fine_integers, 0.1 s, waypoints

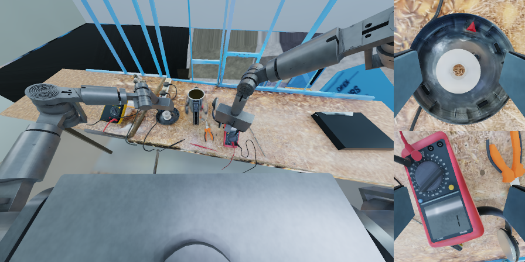R 398 -169 130, 13 -7 -99, 48 88 0, 82. L 576 206 84, 42 -5 -91, -14 -99 -1, 70. Base. Head 0 58. Camera 76 -1 625, 53 0 -85, 0 -100 0
39841,-16892,13013,7438,29052,-495,8200,57644,20645,8386,30365,-2144,6768,6967,0,0,0,0,10118

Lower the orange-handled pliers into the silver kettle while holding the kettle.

38090,-12027,11890,5604,29583,97,8200,57584,20689,8492,30288,-2094,6774,7006,0,0,5,0,10119
